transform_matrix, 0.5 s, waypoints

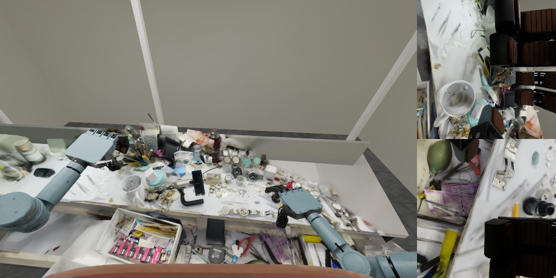R 414 -287 22, -16 7 -98, -96 21 17, 131, tips -77 -47 122, -119 -195 100, -94 -207 96, -14 -82 62, 5 -92 53. L 508 330 251, 25 3 -97, 96 11 25, 36, tips -73 78 104, -75 122 111, -53 135 111, -12 83 62, 8 92 53. Base. Camera 57 0 698, 78 1 -63, 1 -100 -1
right matrix: -0.223 -0.961 -0.163 0.414 -0.974 0.214 0.068 -0.287 -0.030 0.174 -0.984 0.022; gripper: 0.131; thumb: -0.077 -0.047 0.122; index: -0.119 -0.195 0.100; middle: -0.094 -0.207 0.096; ring: -0.014 -0.082 0.062; little: 0.005 -0.092 0.053
left matrix: -0.117 0.961 0.250 0.508 0.993 0.114 0.028 0.330 -0.002 0.251 -0.968 0.251; gripper: 0.036; thumb: -0.073 0.078 0.104; index: -0.075 0.122 0.111; middle: -0.053 0.135 0.111; ring: -0.012 0.083 0.062; little: 0.008 0.092 0.053
base: 0.000 0.000 0.000

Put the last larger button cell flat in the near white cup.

right matrix: -0.219 -0.962 -0.163 0.413 -0.975 0.210 0.071 -0.283 -0.034 0.174 -0.984 0.021; thumb: -0.077 -0.048 0.122; index: -0.119 -0.194 0.101; middle: -0.093 -0.206 0.097; ring: -0.014 -0.081 0.062
left matrix: -0.118 0.961 0.251 0.508 0.993 0.114 0.028 0.330 -0.002 0.253 -0.968 0.251; index: -0.074 0.121 0.111
base: 0.000 0.000 0.001
